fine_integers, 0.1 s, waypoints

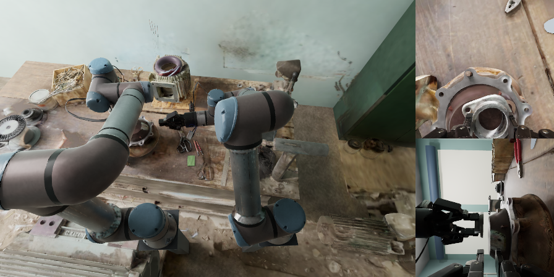R 462 250 147, -8 100 -1, 1 -1 -100, 17. L 474 404 177, -1 0 -100, 87 -50 -1, 46. Camera -160 26 1009, 52 0 -85, -3 -100 -2
46162,24961,14657,-15776,-686,599,1702,47371,40373,17695,-27115,-15742,171,4639

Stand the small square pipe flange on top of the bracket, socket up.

46146,24988,14584,-15699,-690,647,1703,46600,39923,17924,-27123,-15854,182,592
